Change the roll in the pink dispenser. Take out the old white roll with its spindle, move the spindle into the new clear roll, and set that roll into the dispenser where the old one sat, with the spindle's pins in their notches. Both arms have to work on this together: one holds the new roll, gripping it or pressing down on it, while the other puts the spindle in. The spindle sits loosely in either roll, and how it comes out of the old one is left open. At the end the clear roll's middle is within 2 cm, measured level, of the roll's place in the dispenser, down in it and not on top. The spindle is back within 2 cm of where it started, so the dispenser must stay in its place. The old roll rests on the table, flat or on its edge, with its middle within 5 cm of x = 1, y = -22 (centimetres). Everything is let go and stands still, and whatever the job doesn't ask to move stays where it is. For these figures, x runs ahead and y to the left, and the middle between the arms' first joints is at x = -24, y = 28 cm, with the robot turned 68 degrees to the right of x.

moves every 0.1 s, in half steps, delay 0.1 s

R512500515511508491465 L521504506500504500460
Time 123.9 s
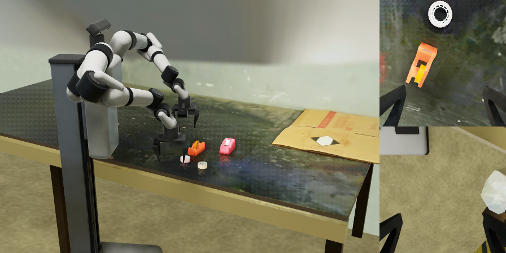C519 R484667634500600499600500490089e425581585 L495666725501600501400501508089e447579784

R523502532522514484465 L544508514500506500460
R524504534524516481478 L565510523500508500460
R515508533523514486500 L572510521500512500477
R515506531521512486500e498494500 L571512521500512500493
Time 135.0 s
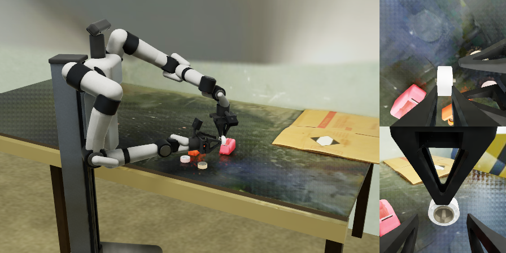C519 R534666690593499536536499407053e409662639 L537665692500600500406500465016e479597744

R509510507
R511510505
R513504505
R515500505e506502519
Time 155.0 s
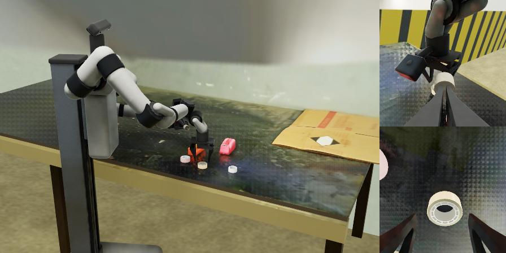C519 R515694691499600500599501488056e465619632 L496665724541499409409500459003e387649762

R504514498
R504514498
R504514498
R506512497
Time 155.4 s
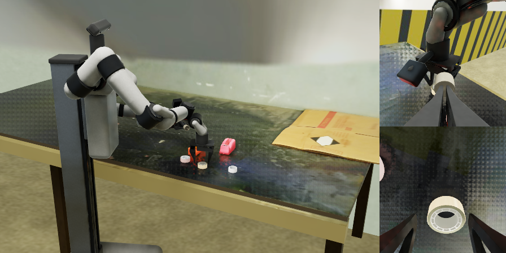C519 R514697691499600500599501488056e464620632 L496665724541499409409500459003e387649762

R506512497
R506510497
R504506498
R506500497
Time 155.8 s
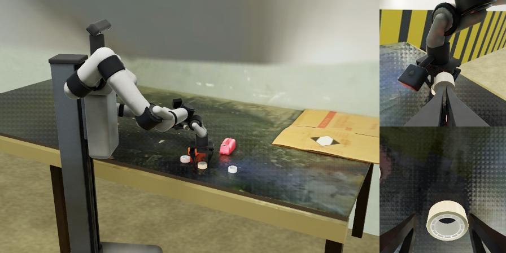C519 R514699691499600499599501489056e464621633 L496665724541499409409500459003e387649762

R506500497
R506500497
R506500497
R506500497
R504500498
hold
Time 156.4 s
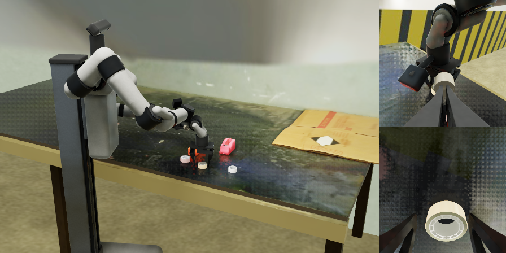C519 R515699691499600499599501489056e464621633 L496665724541499409409500459003e387649762

hold
hold
R502500500500500500460
R502500500500500500460
R500500500500500500460
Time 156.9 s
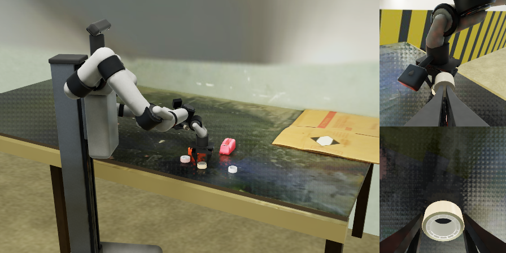C519 R515699691499600499599501489041e464621633 L496665724541499409409500459003e387649762

R500500500500500500460
R500500500500500500460
R498500500500500500460
R496472502514498499490 L502500498
R492446503528498497490 L504500496
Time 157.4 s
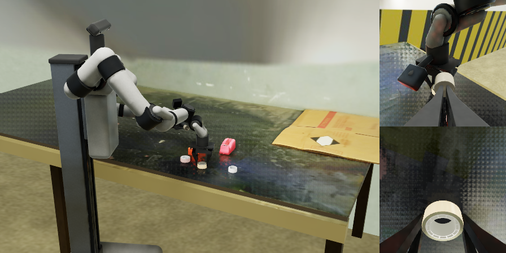C519 R515697692499600503599501489041e463622630 L496665724541499409409500459003e387649762

R490440499536500498490 L503500494
R485450493536500500490 L503500492
R478466496538498502490 L503502490
R480470500540498500490 L505502491500502502498
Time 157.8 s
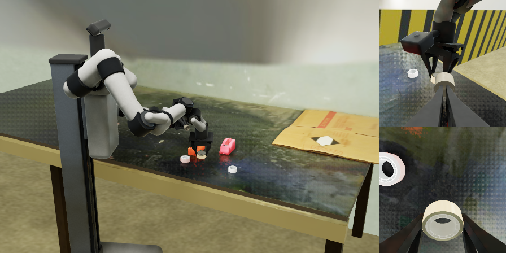C519 R514684693502596529600501491041e456625618 L497665723541500409409501459003e388650762

R478476500540498500490 L505502491e505510487
R474480501540498500490 L507500489e505512485
R476484500540498500490 L505500485
R476486502538498502490 L505500487
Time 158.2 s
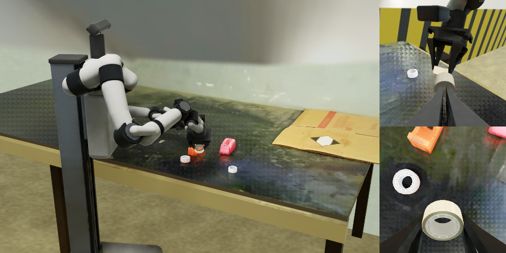C519 R511678694503583556600501493041e445632609 L498665721540501408408500460003e389651761

R476486504540498502490 L505500487
R477482506540496500490 L507500487
R476486504540498500490 L507500485498502500498
R475486507540498500490 L509500485
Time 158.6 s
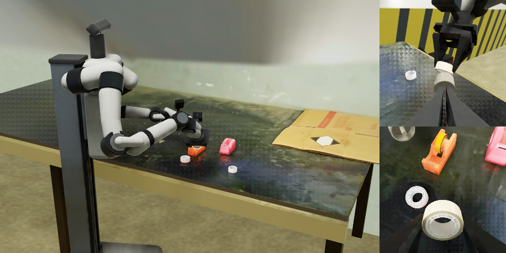C519 R508674695502564577600502495041e434639606 L499665719539500408408500461003e390651761

R477486506540498500490 L509502487
R477486506542496500490 L509504487
R478486504542496502490 L509506485500502502498
R478490502540496502490 L509504485
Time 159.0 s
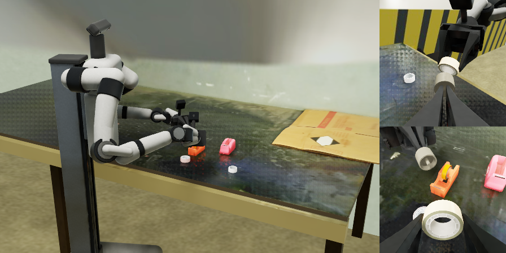C519 R505669696502539592600500497041e425645607 L500665716538500407407501462003e391652761

R481490506536498502490 L504502478500504500498
R483488508530498501490 L499504472
R486490505524498502490 L497504472500504502498
R490494501516498500490 L498500480
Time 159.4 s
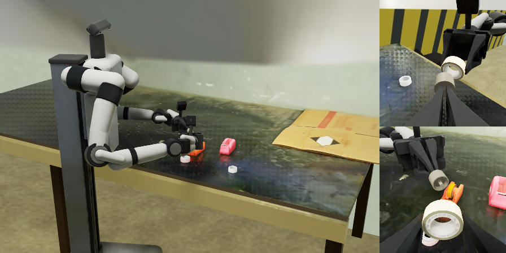C519 R503667696501519598600501499041e419650610 L501665712536500407407500464003e393652761

R492494501514498501490 L498500484500504500498
R492492503516498500490 L498502484
R492494503514498501490 L499504486
R492496503512498501490 L499502488
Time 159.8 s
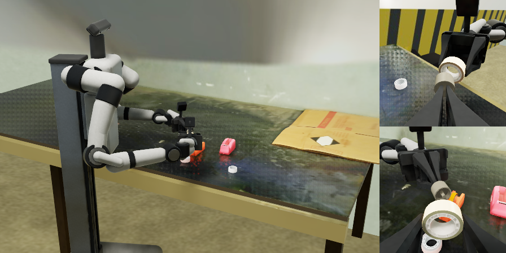C519 R502666697501510600600500499041e417652612 L501665709534500406406500466003e394653761

R494494501514498501490 L499500486
R494494501514498501490 L499500486498502500498
R494496501510498501490 L497502488
R496496500506498501490 L499502494
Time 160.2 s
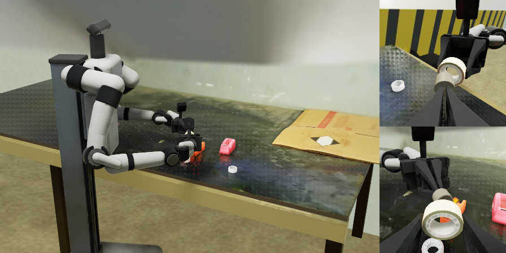C519 R501665697500502600600500500041e416653614 L500665707533500406406500467003e394653761

L500504496e503496510
L500504498e503496510
L500502498
hold
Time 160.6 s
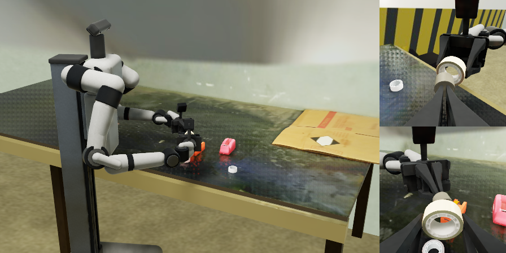C519 R501665697500501600600500500041e416653614 L500665706533501406406500467003e394652762

hold
hold
hold
hold
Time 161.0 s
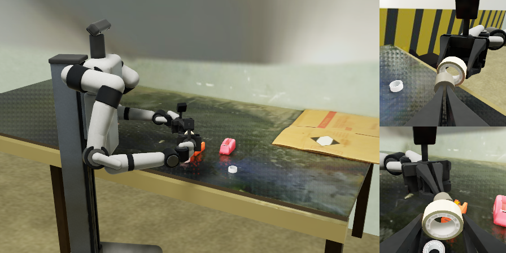C519 R501665697500501600600501500041e416653614 L500665706533500406406500467003e394652762

hold
L500502496
L499502490
L501502488
L501502488
L503502488
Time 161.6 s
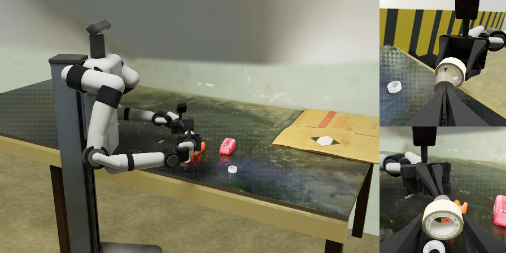C519 R501665697500501600600501500041e416653614 L500666704533499406406499467003e394652762

L501500488e507496511
L501500488e507494513
L499500488
L493498489
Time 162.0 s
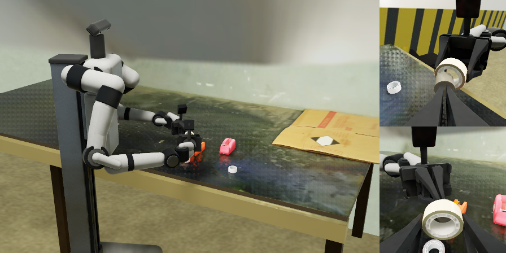C519 R501665696500501600600501500041e416653614 L501666703534500406406499466003e395652763

R498498504 L487498489
R496498504 L487498489
R496498504 L487496491502512498498
R496500504 L487498491502520500498e525488526
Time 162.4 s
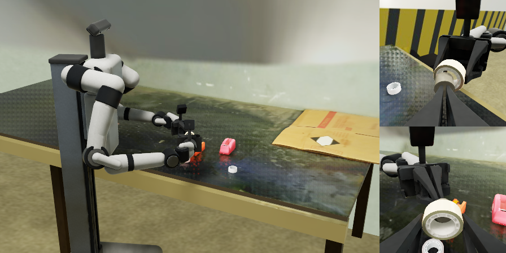C519 R501665696500501600600501500041e416653614 L500666702533500406406500467003e397651764

L491500493502530500498e546486535
L496500496500534500498
L499500494500538500498
R504500498 L501498492500538500498
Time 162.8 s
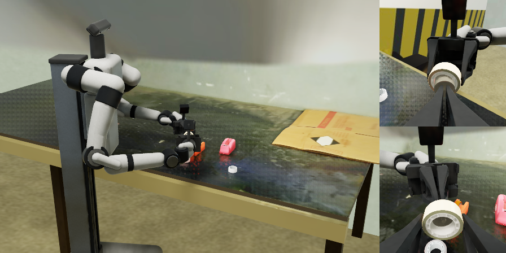C519 R500666697499500600600501501041e416653614 L500666701513500401401500487003e405650769

R504500498 L501500492502528498498
L501498492502516498498
L501500490500508500498
L501500488
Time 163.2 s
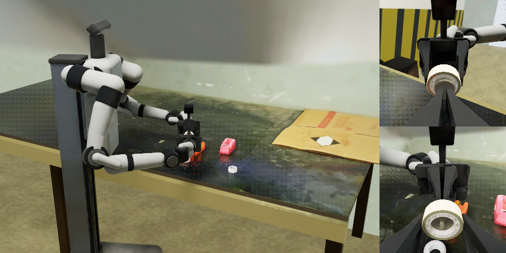C519 R500665697500500600600501500041e416653615 L500665699500500400400500500003e413649770

L501502490
L501502494
hold
hold
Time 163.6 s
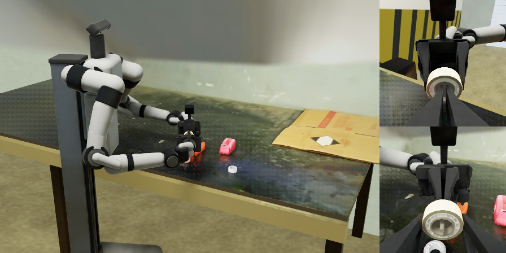C519 R500665697500500600600501500041e416653615 L500665698499500400400500501003e414649770

hold
L500502500500500500514
L500500500500500500511
L500500500500500500509
hold
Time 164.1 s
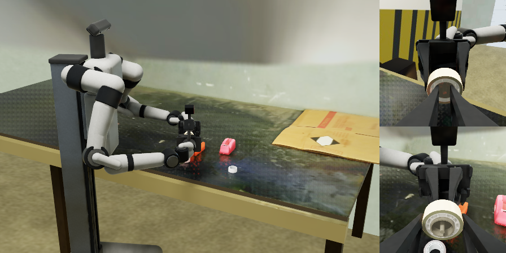C519 R500665697500500600600501500041e416653615 L500665698499500400400501501013e414649770

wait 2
L499500512
L498502524
R504500500500512500490 L503496532518496502523
R508500499500526500490 L505494530533492507524
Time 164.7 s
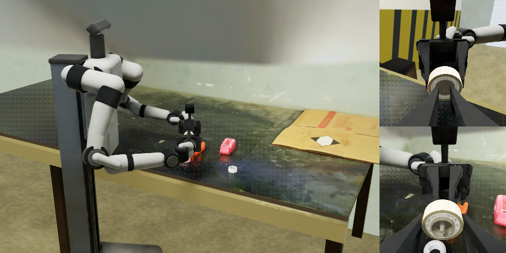C519 R501665697502500600600500498041e415654615 L501666702500504400400499500022e414647772

R514502499500532500490 L509484513541494506514
R518508496500530502490 L514486501539494506500
R526506495500530502490 L524488498541494506500
R532502497500532502490 L532484497541494504500
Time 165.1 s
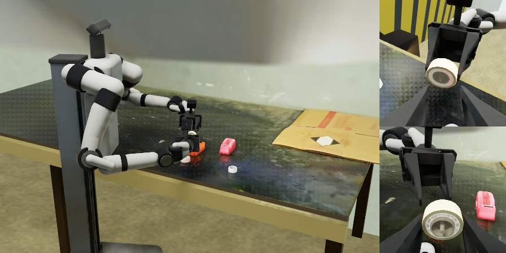C519 R505666696524501597597500476041e409655617 L504664703503531405400493494035e417640779

R538502496500532502490 L540480494540494502500
R540502496500530500490 L541482492540494502500e576436530
R544502497502530500490 L543484488541494504500e587432523
R546500497502532500490 L547482491542494502500
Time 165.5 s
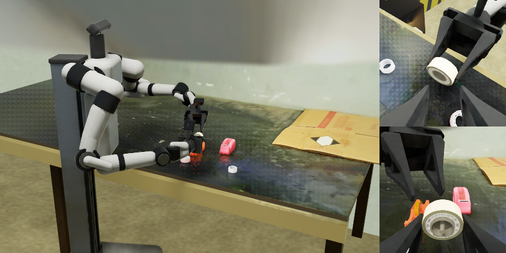C519 R514666695545501590589499455041e407658621 L511663702505557418401490487035e430630783

R546502499502530502490 L553476487540496500500
R546506499502530504490 L557476484538494500500
R548508497502530502490 L563476483538492502500
R546508499502530502490 L561478484538492502500e596444456
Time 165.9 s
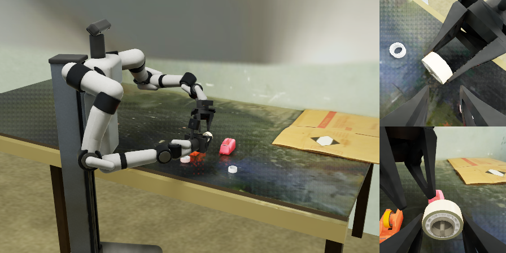C519 R523666694563500578578498437041e408660628 L520662700505579439403491479035e448620780

R544508499502532502490 L556476478536494502500
R542504500502530502490 L556478478538494500500
R524506502500518504490 L536480482522498498500
R520506500500518502490 L528482479518500500500
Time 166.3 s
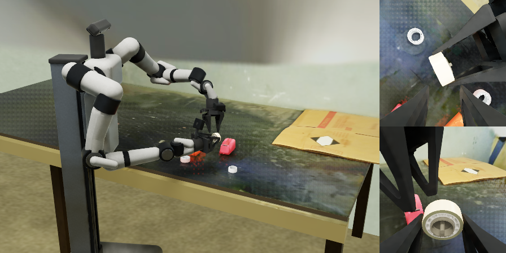C519 R531666693576500565565499424041e410662636 L529660696506591459404495474035e463610770

R522506500500520502490 L525496489524496504500
R518506502502518502490 L522496484524496504500
R514504501502518502490 L522486480520498500500
R512506501502518502490 L519492486520498502500
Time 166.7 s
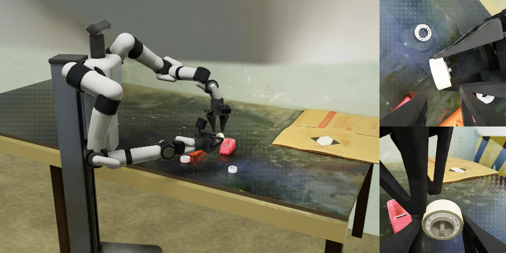C519 R536666692584500554554498416041e411663640 L533660695504597475405496470035e471604762

R509506505502514502490 L513498491518496502500
R508504503500512502490e505500510 L511496489516498502500
R504504502500508502490 L507496491510500501500
R502504504500510502490 L507498491512498501500
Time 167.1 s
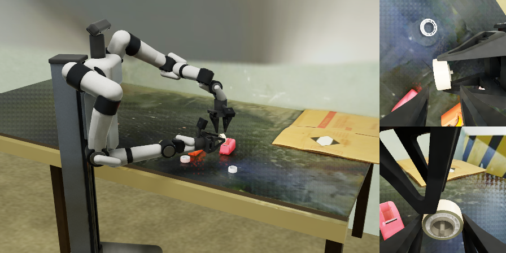C519 R537667693588500547547500412041e411663644 L535660693502599486405498468035e476598753

R506504499500514500490 L505500493518496502500
R504502504502516502490 L505502489521498504500
R502506504500514502490 L507496485516500502500
R499504506500508502490 L505494491510500501500e509472469
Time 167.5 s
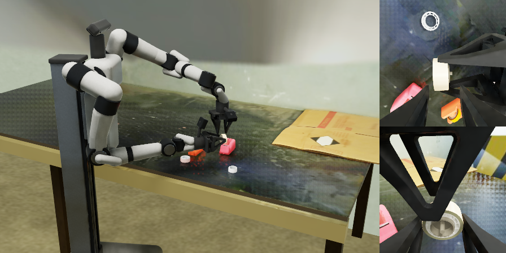C519 R538666692593499537537499407041e411663646 L536661693500600499406500465035e479594747

R498506502 L502496496e503484488
R498506502
R498504502
R498504502
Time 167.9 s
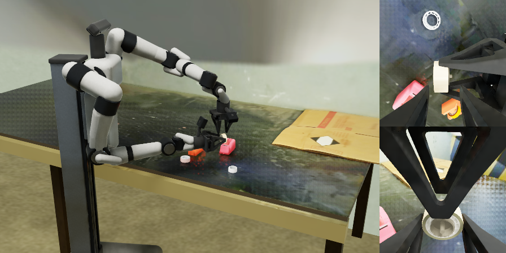C519 R538667692593500536536499407041e411663647 L537660692500600501406500465035e479592743

R498504502
hold
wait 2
L504508498
L508512495
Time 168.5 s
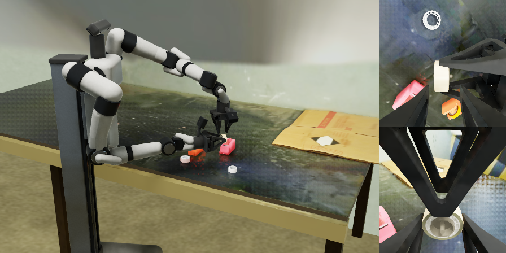C519 R538667693593500536536499407041e411663647 L537661692499600501406500465035e479592743

L509512493
L503508494
L502510496
L502510500
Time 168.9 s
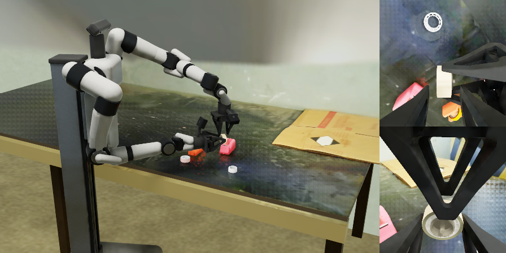C519 R538667693593500536536499407041e411663647 L538662692499600501406500465035e480593742

L502514500
L502512500
L502508500
L504502498
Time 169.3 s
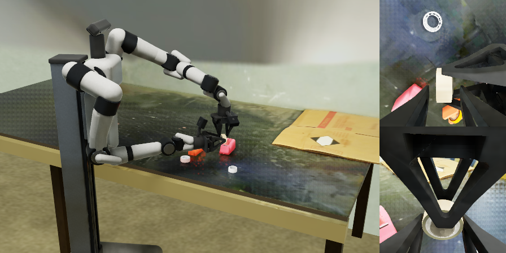C519 R538667693593500536536499407041e411663647 L537665692499600501406500465035e480594742

L504500498
L504498498
hold
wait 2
L502498498498500498465
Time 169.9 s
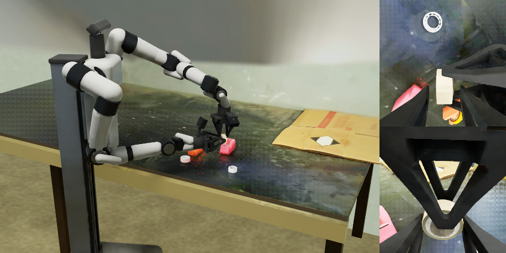C519 R538667693593500536536499407041e411663647 L538665692499600501406500465035e480594742

L500500498498500498465
L498500500500500500479
L500498500500500500485
L500500500500500500485
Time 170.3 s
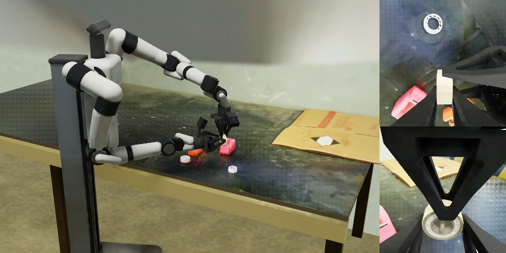C519 R538667692593500536536499407041e411663647 L538665692500600500406500465017e480595742

L500502502500500500485
R500498500500500500524
R500498500500500500524
R500498500500500500522
R500500500500500500505
hold
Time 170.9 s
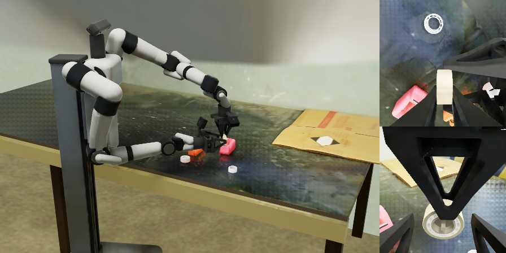C519 R538667693593500536536499407063e410663647 L538665692500600501406500465017e480594742

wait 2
R481500492 L515494507
R462500486 L530488515
R447504469500494500500 L534490535500508500490
R443508458500490502500 L531490543500516498490
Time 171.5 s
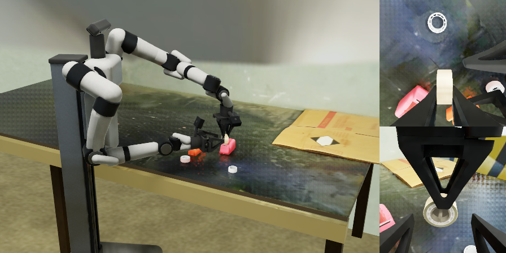C519 R532666691593500537537500407063e406663644 L542664694500600500405500468017e480593743

R464508463500494500500 L516496537502510500490
R478506460500490500500 L507508550502514500490
R481498450500482500500 L500518560502528502490
R485498447498488498500 L500516560502522502490
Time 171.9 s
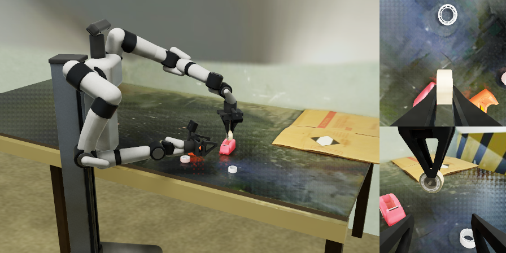C519 R526668681590501545545500410063e400662638 L545664701501600499401500483017e478591748

R490498483500494498500 L501516568504520502490
R494500503 L503516566502528500490
R498496500 L497514549500522502490
R500496500 L498518562502520502490
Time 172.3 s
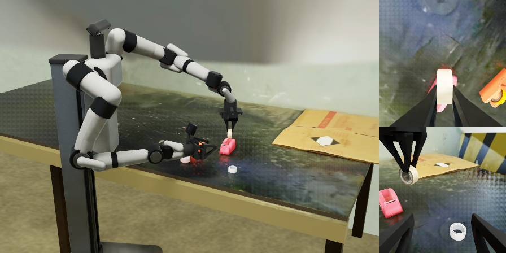C519 R525668678589501546546500411063e398662634 L546666714501600500400501498017e474589757

R500496500 L499522566502530502490
L498518555502522502490
L497520565502518502490
Re503498490 L499522570502526502490
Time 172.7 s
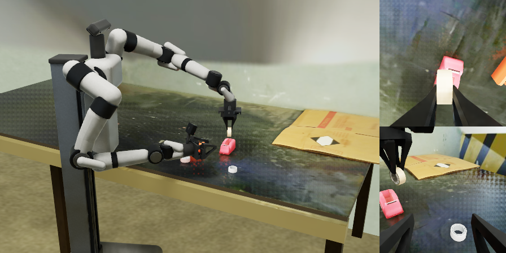C519 R525668679588500547547500412063e398662634 L547668723501600499401501517017e470588763

Re503498488 L500518558502520502490
L504516560502514500490
R502496500 L505512546500518500490
L502512542500516500490
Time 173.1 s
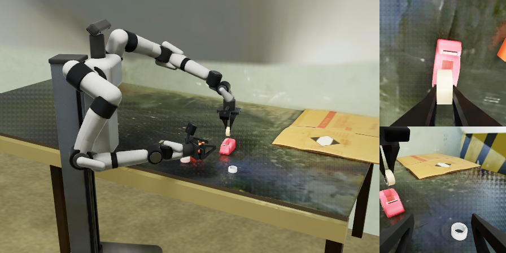C519 R525668679588501547547500412063e398662633 L547672733500600500406500533017e468588767

L502512538502510500490
L503514528500506500490
L504514516500506500490
L501516514
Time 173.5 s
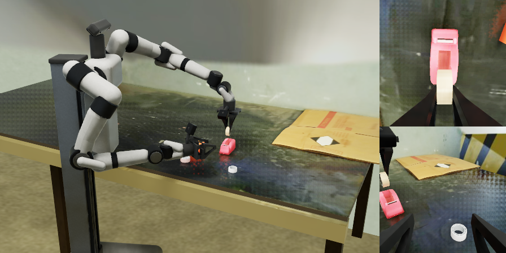C519 R525668679588500547547500412063e398661633 L547674739500600500408500539017e467589768

L501514508
L502512504
L502510502
L502512500
